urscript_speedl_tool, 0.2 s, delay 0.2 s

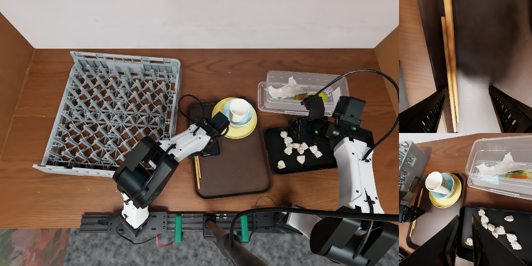R 325 724 306, -32 78 53, 94 24 22, 21. L 21 878 250, 0 100 6, 99 -1 15, 70. Camera 900, 1 94 35, 100 -1 0

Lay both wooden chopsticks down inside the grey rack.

speedl(in_tool([0.000, 0.000, 0.000, 0.00, 0.00, 0.00]), a=5) # right
rq_move(195) # right
speedl(in_tool([-0.002, -0.001, 0.006, 0.00, -0.03, 0.00]), a=5) # left
rq_move(87) # left
